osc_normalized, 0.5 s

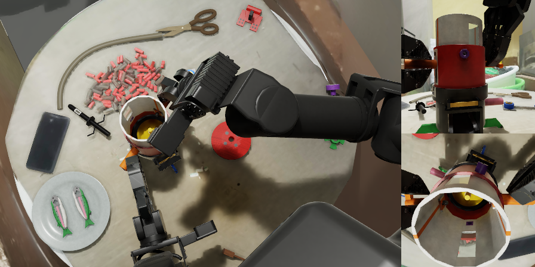R 433 -87 149, 33 15 -93, 88 32 36, 17. L 369 51 140, 94 -35 -2, -1 2 -100, 16. Camera 182 20 1005, 17 -13 -98, -61 -79 0

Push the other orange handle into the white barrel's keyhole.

[-0.022, -0.009, -0.013, 0.200, -0.526, -0.007, 1.00, 0.000, 0.000, 0.000, 0.000, 0.000, 0.000, 1.00]
